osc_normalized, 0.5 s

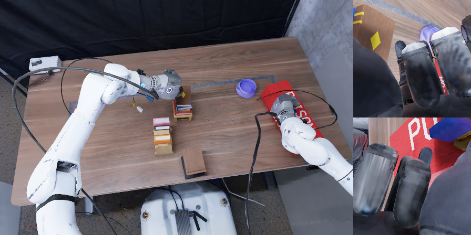R 495 -483 140, 13 -84 -52, -99 -14 -2, 51, tips -58 -135 240, -54 -196 241, -25 -147 137, -3 -149 134, 15 -155 126. L 647 17 242, 81 -14 -57, -17 -99 0, 80, tips -83 121 228, -86 216 227, -35 153 129, -16 156 127, 5 164 120. Camera 117 77 1038, 43 -8 -90, -18 -98 0

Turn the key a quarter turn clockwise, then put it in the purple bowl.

[0.002, -0.026, 0.029, 0.577, 0.093, 0.013, -0.14, 0.000, 0.000, 0.000, 0.000, 0.000, 0.000, 0.000, 0.000, 0.000, 0.000, 0.000, 0.000, 0.000, 0.000, 0.000, 0.000, 0.000, 0.000, 0.000, 0.000, 0.000, -0.75, 0.000, 0.000, 0.000, 0.000, 0.000, 0.000, 0.000, 0.000, 0.000, 0.000, 0.000, 0.000, 0.000, 0.000, 0.000]
